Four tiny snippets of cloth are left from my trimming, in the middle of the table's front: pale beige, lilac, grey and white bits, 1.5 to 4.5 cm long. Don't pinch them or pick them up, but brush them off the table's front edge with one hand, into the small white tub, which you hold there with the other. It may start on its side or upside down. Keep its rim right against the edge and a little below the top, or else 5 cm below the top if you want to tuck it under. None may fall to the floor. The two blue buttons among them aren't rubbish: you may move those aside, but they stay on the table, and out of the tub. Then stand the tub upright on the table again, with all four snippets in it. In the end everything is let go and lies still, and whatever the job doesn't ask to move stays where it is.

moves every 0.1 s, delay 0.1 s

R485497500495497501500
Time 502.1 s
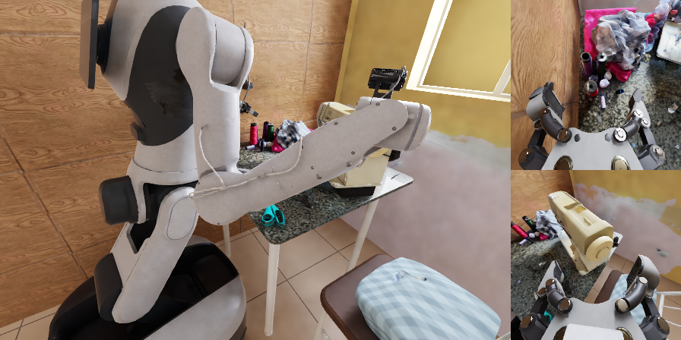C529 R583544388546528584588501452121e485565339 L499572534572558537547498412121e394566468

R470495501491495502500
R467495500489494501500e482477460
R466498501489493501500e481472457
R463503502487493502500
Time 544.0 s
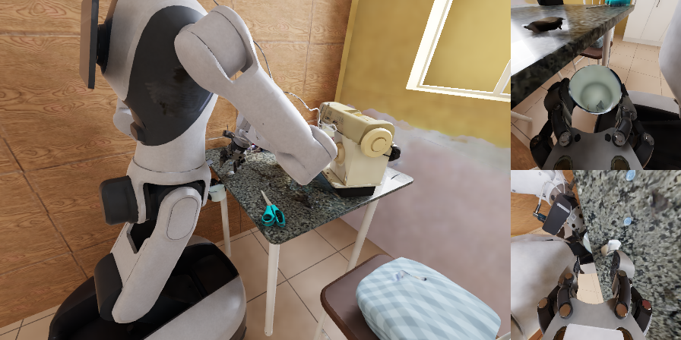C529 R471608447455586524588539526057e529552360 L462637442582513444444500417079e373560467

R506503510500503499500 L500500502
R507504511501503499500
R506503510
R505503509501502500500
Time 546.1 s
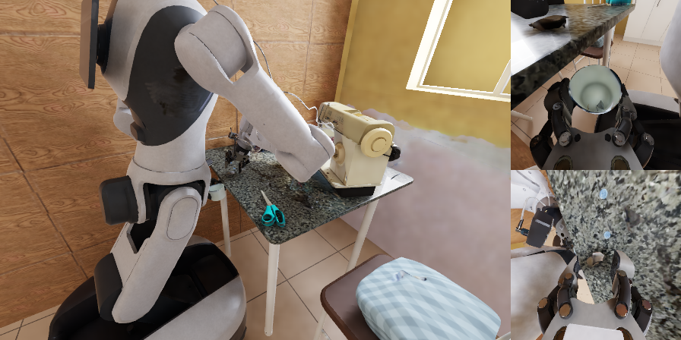C529 R475614454459587527591537520057e529553363 L461637443582513444444500417079e373560467

R471499494500500503500
R471499494500501503500
R472499494500498503500
R475499494500495502500
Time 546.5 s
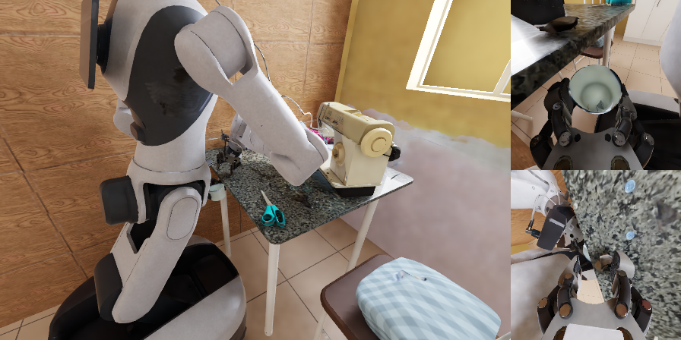C529 R465614452457586527590539519057e526555364 L461637443582513444444500417079e373560467

R479499494500494501500
R480499494500494501500e491507503
R481499494500496501500e490507501
R479499495
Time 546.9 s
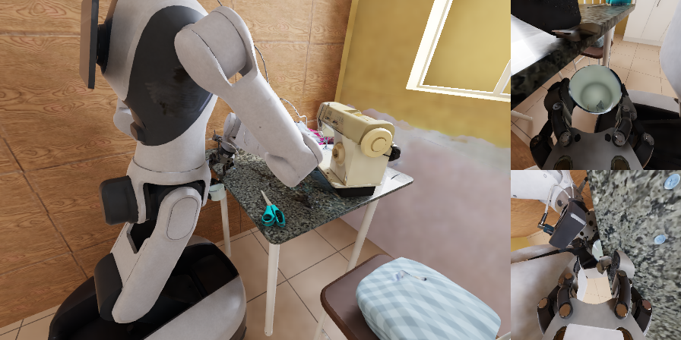C529 R457614450454586524588540525057e524557365 L461637443582513444444500417079e373560467

R494482493500501501500
R508465492500502501500
R526465490501505500500
R536472486501506500500
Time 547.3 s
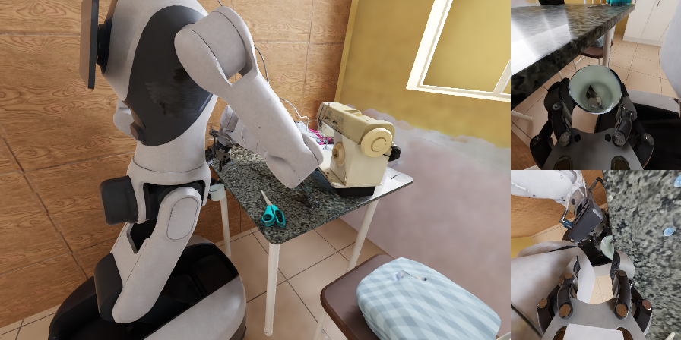C529 R457605447454585524588541523057e524556363 L461637443582513444444500417079e373560467

R525486489500504499500
R510496496
hold
hold
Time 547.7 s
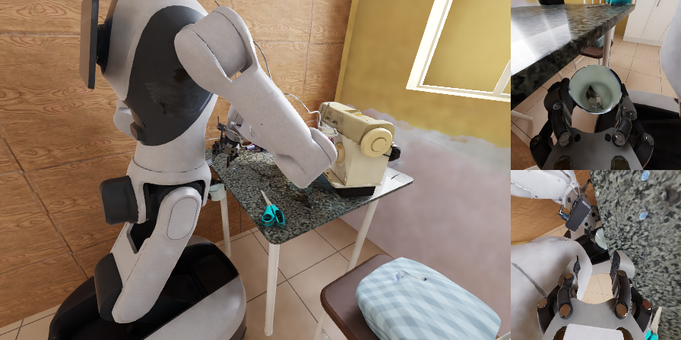C529 R464600443455585527589541520057e528552357 L461637443582513444444500417079e373559468

hold
R515496499500497499500 L492500510500499501500
R529491499500494498500 L484500521500497501500
R538489501501494497500 L479501525501496501500
R524493501501497498500 L487502514
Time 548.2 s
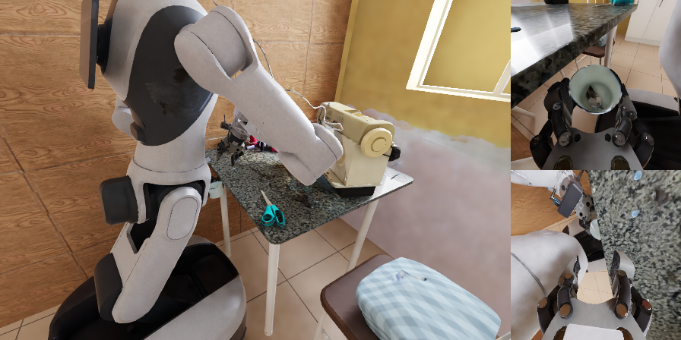C529 R469598443455586524588540524057e530550356 L459637447583514446445500416079e371559469

R524493501501496498500e514483498 L485501509501495501500
R529490499501493498500e517479499 L480500511500490501500
R540489501501494496500 L474501512500488502500
R525494501501497498500 L484501506500493501500
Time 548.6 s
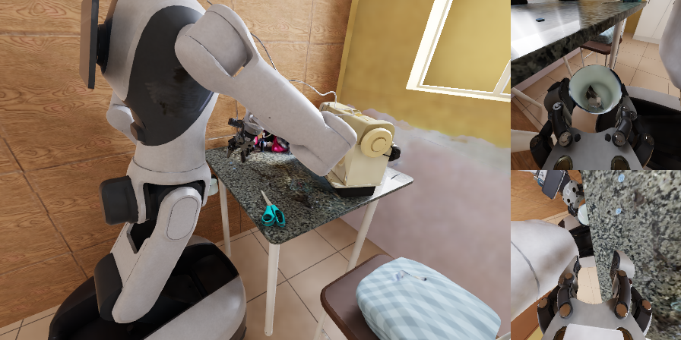C529 R479595442455586522587538532057e536543355 L452637453587515454453500412079e367556468

R524493502501497498500 L490490503501495502500
R529490499501494498500e513480499 L491480505502494503500
R538488501501493497500e515475499 L487476504501494503500
R525493501501496498500 L492486501500497502500
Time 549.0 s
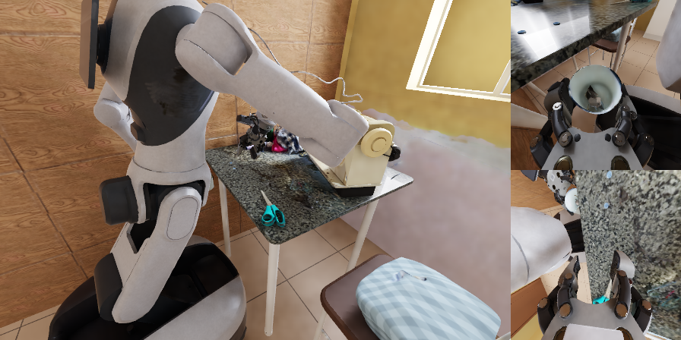C529 R492591442455587518584535541057e540537354 L446632457591519464463500407079e358549463

R510498501 L497480499501498503500
L500469500501497504500
Re506490502 L498463499501497503500
Re507488503 L498464499501498504500
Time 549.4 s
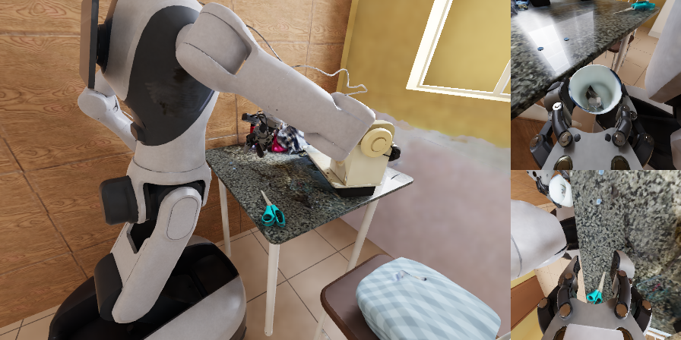C529 R496590442456588518584533543057e542533354 L445623457592524469468500405079e349540460

R502499500 L498464499501498504500e479467495
L499464499502497504500
L505466501502497504500
L511465504501497503500
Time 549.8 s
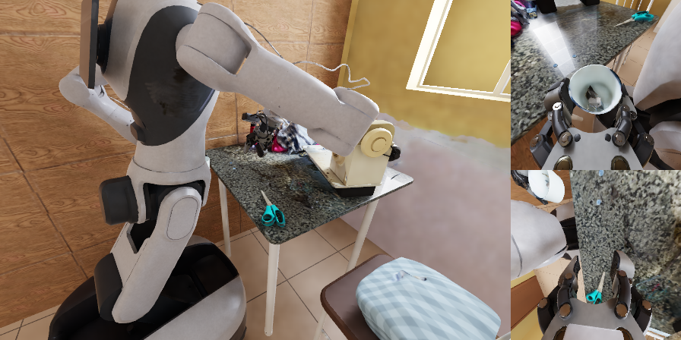C529 R497589442456588518584533543057e543531354 L445610457591530472471500404079e342529457

Re506489503 L512471504501498502500
Re506488503 L520485507
R502500500 L529496512500499500500
L535498515
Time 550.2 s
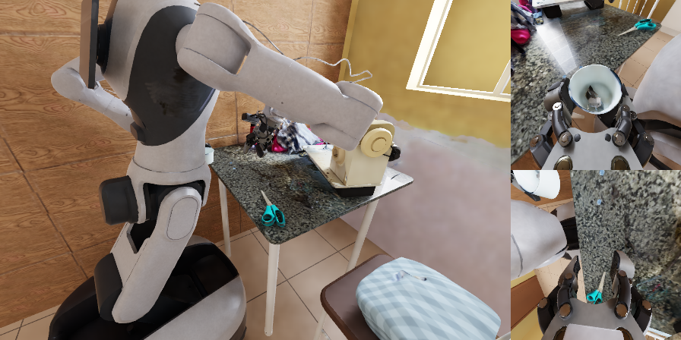C529 R496590442456588518584533543057e545529355 L450600459590535475473500404079e340523454

L536498514
L536498514500498499500
L535498514
Re504492502 L535499514e519527507
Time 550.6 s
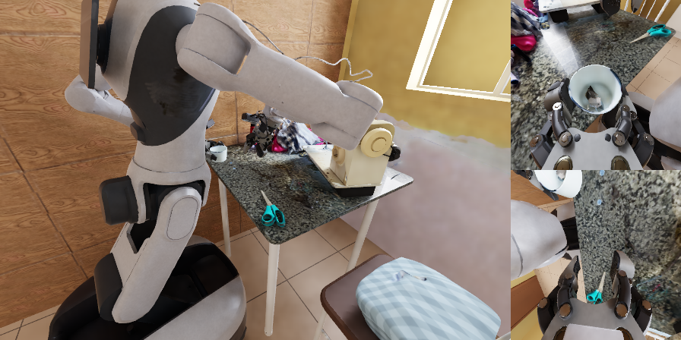C529 R496590442456588518584533543057e545528355 L465600465591535476475500403079e347536455

Re504491502 L536499515
L536499514
L536499514500499499500
L536499514
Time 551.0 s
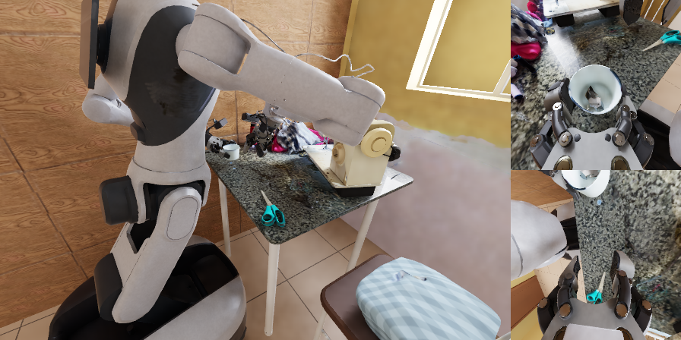C529 R496589442456588518584533543057e546526355 L479601471591535477475500403079e355546457

L534499513
L521498508
L514507505500499499500
L511515503
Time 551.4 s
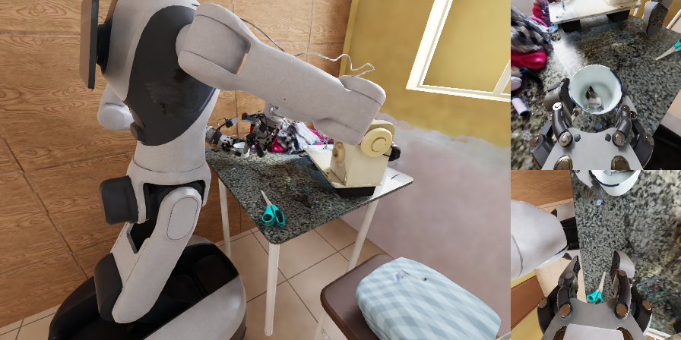C529 R496590442456588518584533543057e546526355 L490601475591534478476500403079e363554459

Re503493502 L511515503
Re503493502 L509511503
L508509503
L507508502
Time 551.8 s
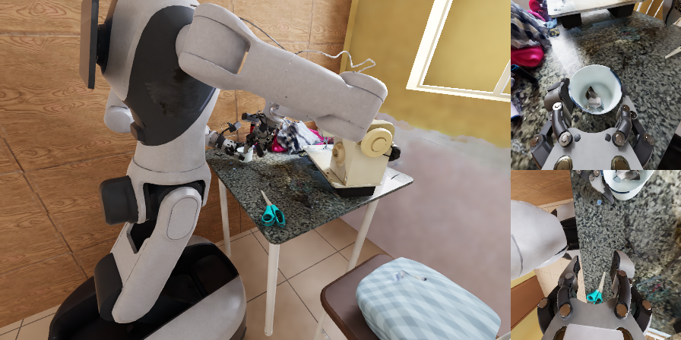C529 R496589442456588518584533543057e547525356 L493606476591534478477499403079e367556461

L505505501
L503504500
L502505500
L501506500
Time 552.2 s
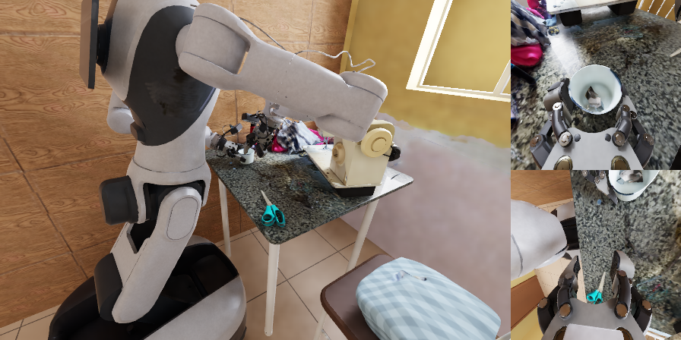C529 R496590442456588518584533543057e547525356 L494608477591534478477500403079e369557461

L501504500
L501504500
L502504500
L502503500
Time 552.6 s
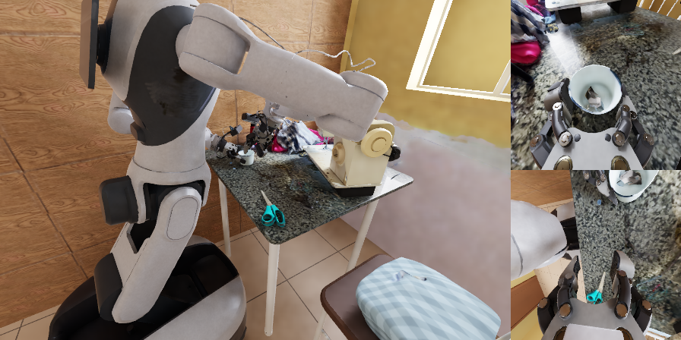C529 R496590442456588518584533543057e547524356 L494611477591534478477499403079e369558462

hold
hold
hold
hold
L501500500501500500522
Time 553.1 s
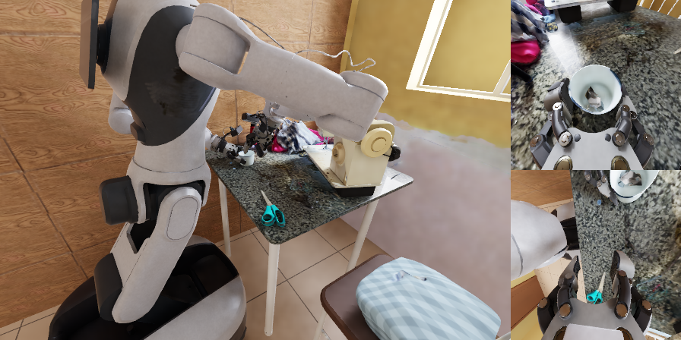C529 R496590442456588518584533543057e547524356 L494611477591534478477500403079e370558462

L500500500501500500522
L500500500500500500516
hold
hold
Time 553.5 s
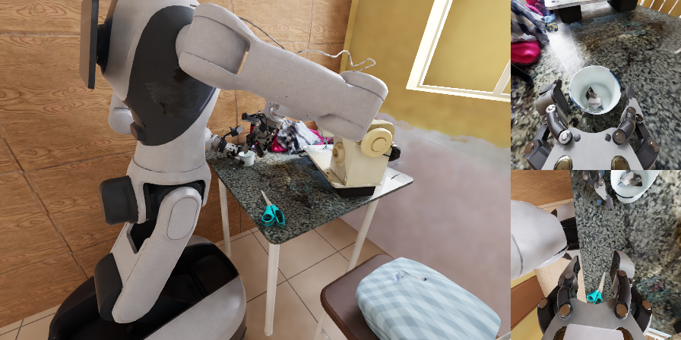C529 R496590442456588518584533543057e547524356 L494611477591534478477500403100e370558462

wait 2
L487492503
L475484506
L472478506
L477472504
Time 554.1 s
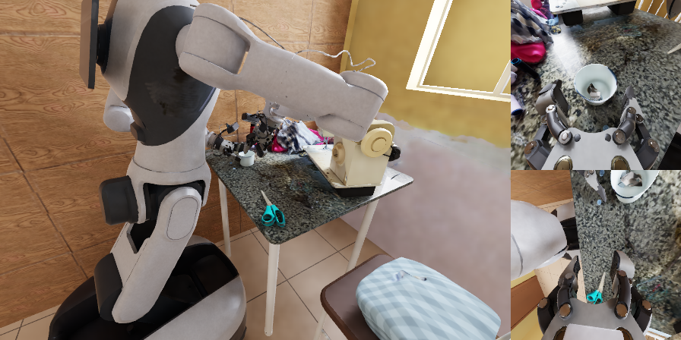C529 R496590442456588518584533543057e547524356 L489606478591534478477500403100e365555461

L485467503
L489466502
L494479501e488490505
L497494501e493494507
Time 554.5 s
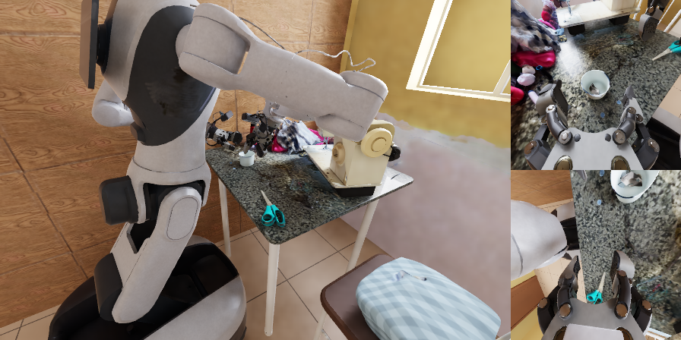C529 R496590442456588518584533543057e547524356 L484594480592534478477500403100e358549460

L498502499
L499501499
hold
hold
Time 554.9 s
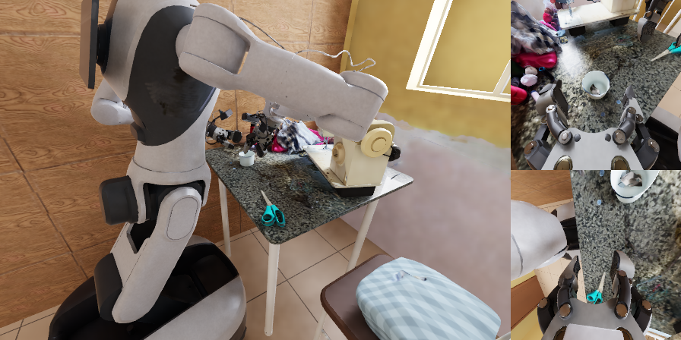C529 R496590442456588518584533543057e547524356 L483593480591534478477500403100e357548462

hold
hold
hold
hold
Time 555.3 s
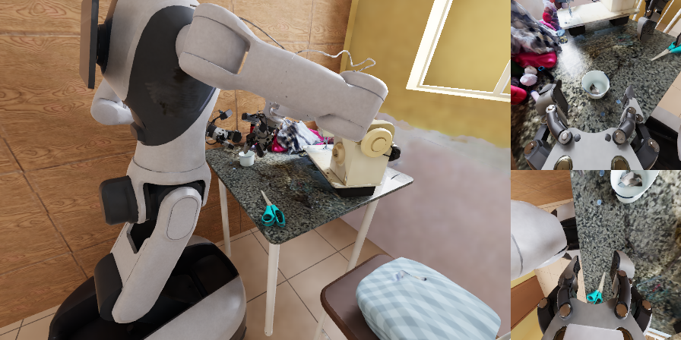C529 R496590442456588518584533543057e547524356 L483593480591534478477500403100e357548462

hold
hold
hold
hold
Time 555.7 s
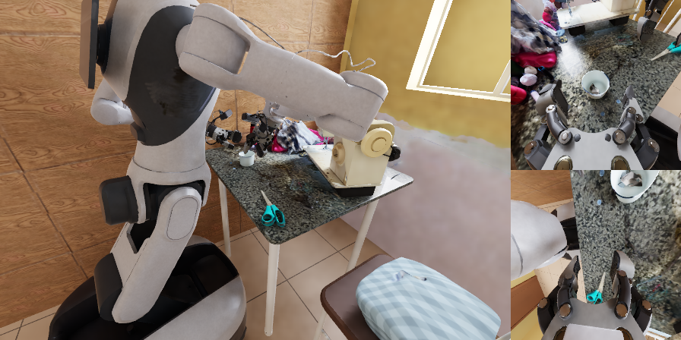C529 R496590442456588518584533543057e547524356 L483593480591534478477500403100e357548462

hold
hold
hold
hold
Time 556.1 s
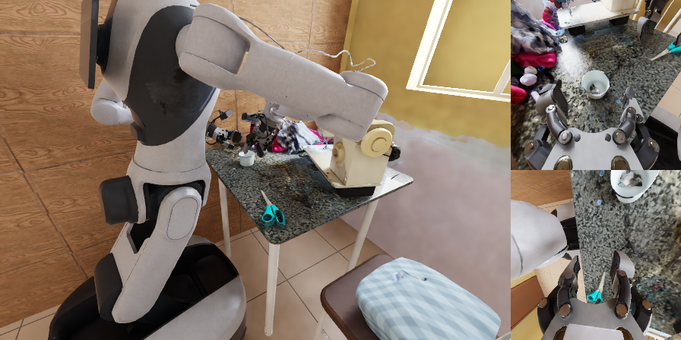C529 R496590442456588518584533543057e547524356 L483593480591534478477500403100e357548462

done
